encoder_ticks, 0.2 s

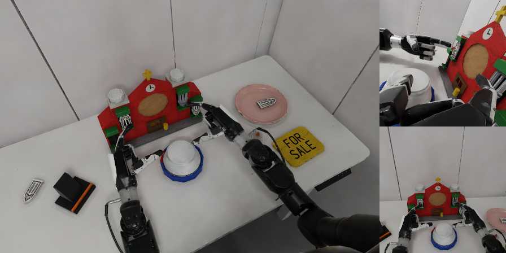R joints -12 -8 5 10 -4 0 5, 539 -97 130, 27 96 -7, 92 -24 32, 104, tips -14 86 177, -12 216 174, -9 118 108, -35 125 113, -59 129 105. L joints -13 -2 -3 17 -2 -6 -3, 546 55 137, 29 -93 22, 92 34 21, 104, tips 12 84 181, 11 215 175, 12 122 112, 39 125 116, 64 129 106. Camera 92 140 789, 53 -28 -80, -46 -89 0
1909,1961,2110,2164,2008,2047,2108,104,-14,86,177,-12,216,174,-9,118,108,-35,125,113,-59,129,105,1900,2031,2015,2241,2030,1978,2014,104,12,84,181,11,215,175,12,122,112,39,125,116,64,129,106

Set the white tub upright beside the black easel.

1872,1916,2147,2163,1975,2048,2154,104,-14,86,177,-12,216,174,-9,118,108,-35,125,113,-59,129,105,1899,2033,2017,2240,2027,1981,2012,104,12,84,181,11,215,175,12,122,112,39,125,116,64,129,106
